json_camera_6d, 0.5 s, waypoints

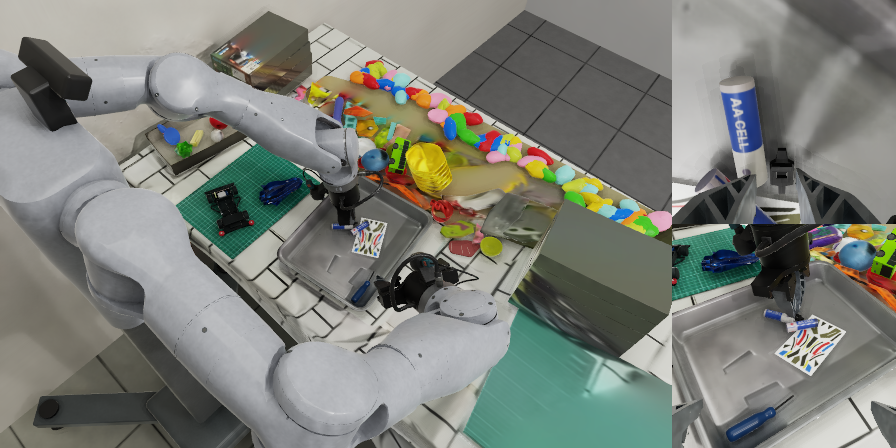R 117 86 987, -29 -27 92, 93 -30 21, 78. L 42 -10 1257, 19 57 80, 5 -82 58, 18. Camera 1050, 0 -57 -82
{"right": {"position": [0.117, 0.086, 0.987], "rotation": [-0.216, -0.916, -0.339, 0.931, -0.298, 0.212], "gripper": 0.078}, "left": {"position": [0.042, -0.010, 1.257], "rotation": [-0.981, 0.066, 0.182, 0.052, -0.816, 0.575], "gripper": 0.018}}

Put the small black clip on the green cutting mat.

{"right": {"position": [0.117, 0.086, 0.987], "rotation": [-0.214, -0.916, -0.339, 0.931, -0.296, 0.214], "gripper": 0.078}, "left": {"position": [0.044, -0.011, 1.262], "rotation": [-0.982, 0.060, 0.179, 0.054, -0.818, 0.573], "gripper": 0.018}}
